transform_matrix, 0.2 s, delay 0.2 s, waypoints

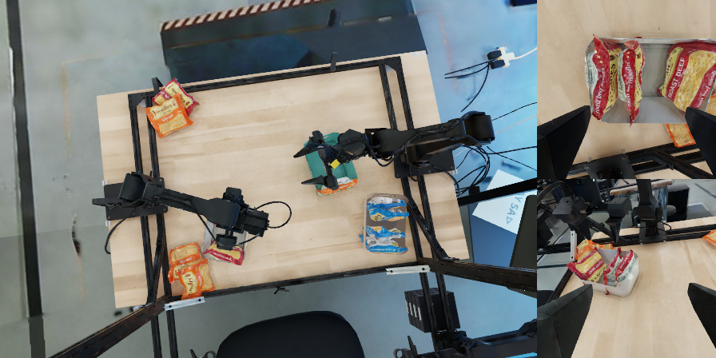R -18 -54 252, -16 91 -37, 98 9 -18, 79. L -132 180 189, -3 6 -100, -96 28 4, 79. Camera -209 74 1448, 15 -2 -99, -15 -99 0
right matrix: 0.128 0.979 -0.157 -0.018 0.392 0.095 0.915 -0.054 0.911 -0.179 -0.372 0.252; gripper: 0.079
left matrix: -0.287 -0.958 -0.028 -0.132 -0.957 0.285 0.059 0.180 -0.048 0.044 -0.998 0.189; gripper: 0.079

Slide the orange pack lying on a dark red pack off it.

right matrix: 0.117 0.980 -0.159 -0.018 0.395 0.101 0.913 -0.054 0.911 -0.170 -0.375 0.252; gripper: 0.080
left matrix: -0.217 -0.973 0.072 -0.084 -0.976 0.219 0.011 0.172 -0.026 -0.068 -0.997 0.177; gripper: 0.080
